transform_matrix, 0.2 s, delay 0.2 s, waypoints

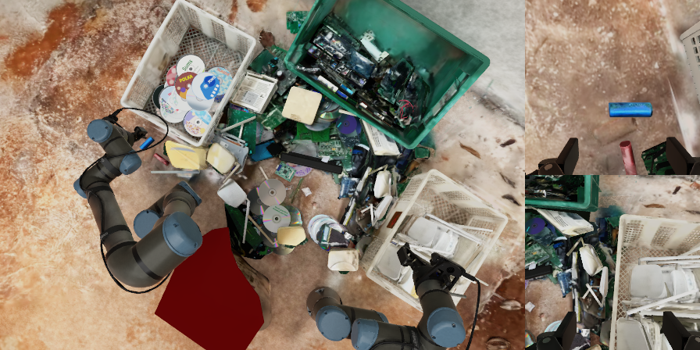R 369 -446 424, 47 1 -88, 0 -100 -1, 88. L 237 615 105, 0 0 -100, 95 -32 0, 88. Camera 324 57 1482, 3 3 -100, 46 -89 -1
right matrix: 0.880 -0.001 0.474 0.369 -0.004 -1.000 0.005 -0.446 0.474 -0.006 -0.880 0.424; gripper: 0.088
left matrix: 0.324 0.946 0.000 0.237 0.946 -0.324 0.004 0.615 0.003 -0.001 -1.000 0.105; gripper: 0.088

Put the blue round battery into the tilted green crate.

left matrix: 0.323 0.947 0.001 0.242 0.947 -0.323 0.002 0.614 0.003 0.000 -1.000 0.094
